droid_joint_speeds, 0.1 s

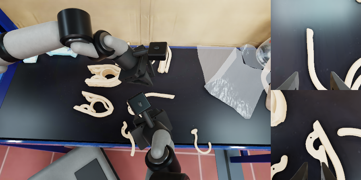R joints -33 36 -55 -98 13 19 -44, 435 29 68, 3 72 -70, 100 -2 2, 13. L joints -15 33 -20 -115 17 62 -31, 520 96 109, 40 -50 -77, -71 -70 9, 31. Camera 365 -80 550, 21 36 -91, 83 -56 -3

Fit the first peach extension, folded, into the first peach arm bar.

[0.03, 0.28, -0.07, -0.35, 0.14, 0.14, 0.28, 0.64, -0.06, -0.08, -0.13, 0.10, -0.05, 0.11, 0.04, 0.64]
